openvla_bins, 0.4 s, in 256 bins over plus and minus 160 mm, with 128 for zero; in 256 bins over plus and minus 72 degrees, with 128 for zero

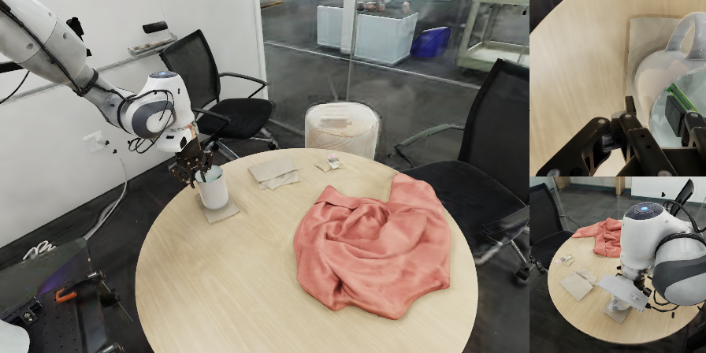R -207 16 996, 10 77 64, 86 -39 33, 35. Camera 722, -9 -78 -62

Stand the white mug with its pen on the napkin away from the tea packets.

127 117 119 128 128 128 104
